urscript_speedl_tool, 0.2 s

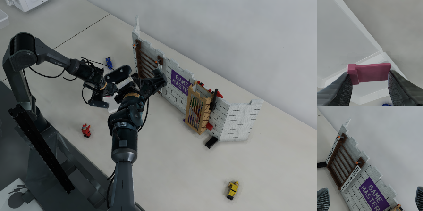R -47 633 591, 17 32 93, 85 -53 3, 100. L -238 968 819, 3 90 43, -98 -4 17, 43. Camera 1010, -1 79 61, 100 1 0

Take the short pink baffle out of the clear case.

speedl(in_tool([0.000, 0.000, 0.000, 0.00, 0.00, 0.00]), a=5) # right
rq_move(0) # right
speedl(in_tool([-0.085, 0.174, 0.017, -0.65, 0.07, -1.34]), a=5) # left
rq_move(159) # left
